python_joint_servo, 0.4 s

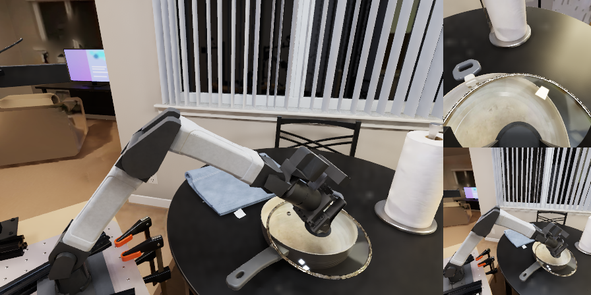R joints -25 130 100 -7 -11 1, 557 -217 121, 79 -15 -59, -27 -95 -13, 48. Camera 53 -509 563, 52 76 -40, 83 -56 -1
arm.servo_j([-0.428, 2.269, 1.742, -0.122, -0.197, 0.012])
arm.gripper.move(0.048)

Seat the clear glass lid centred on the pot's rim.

arm.servo_j([-0.426, 2.262, 1.736, -0.124, -0.219, 0.004])
arm.gripper.move(0.005)
